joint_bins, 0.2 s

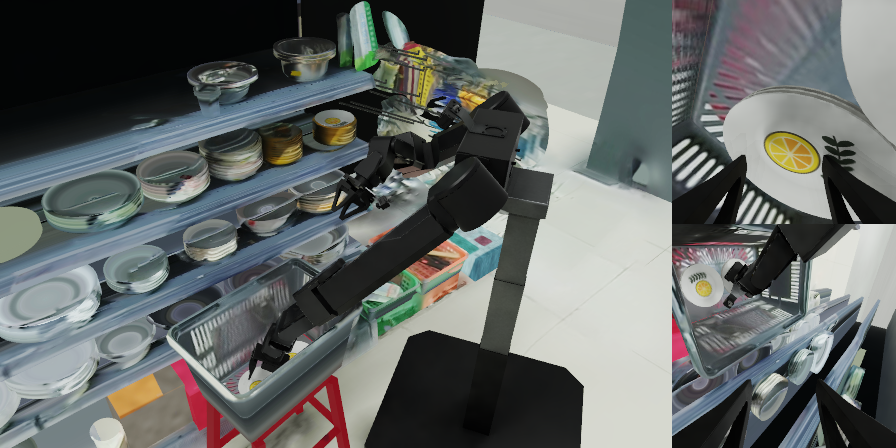R joints -46 23 52 -123 14 69 29, 355 39 3, 41 69 -59, 22 56 80, 50. L joints 43 -14 -101 20 27 -13 -28, 486 312 -432, 32 31 -89, -88 -25 -40, 58. Camera -118 1235 844, 31 -77 -56, -93 -37 0

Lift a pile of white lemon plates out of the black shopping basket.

128 128 128 128 128 128 128 128 128 128 128 128 128 128 128 151
